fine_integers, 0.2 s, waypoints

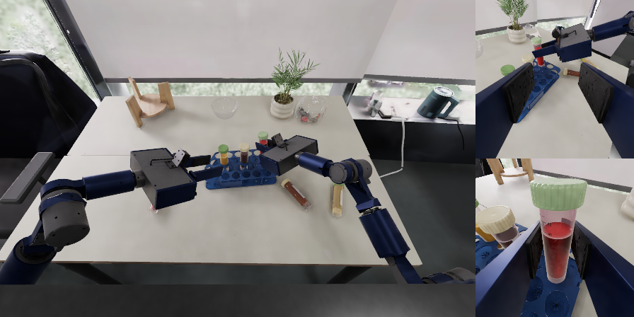R 661 -85 107, 74 50 -45, 56 -83 -1, 27. L 479 67 218, 51 -76 -40, -78 -61 14, 48. Base. Head 0 50. Camera 119 -1 663, 65 0 -76, 0 -100 -1
66086,-8491,10694,-23315,-7050,-14392,2711,47855,6703,21754,20491,-8904,12298,4759,0,0,0,-4,8709

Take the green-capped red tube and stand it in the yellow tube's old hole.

65550,-8784,10009,-22910,-6940,-14879,2142,47850,6682,21806,20476,-8912,12156,4812,-1,-1,-7,-1,8702
